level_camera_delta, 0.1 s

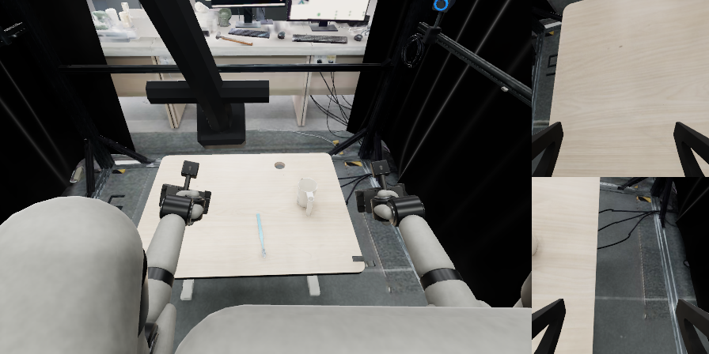R 344 620 529, 13 66 74, 98 -21 1, 89. L -235 625 524, -18 67 72, 97 26 0, 89. Base. Camera 828, 1 72 70, 100 -1 0

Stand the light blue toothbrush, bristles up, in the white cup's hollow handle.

R500500500500500500499 B504509500
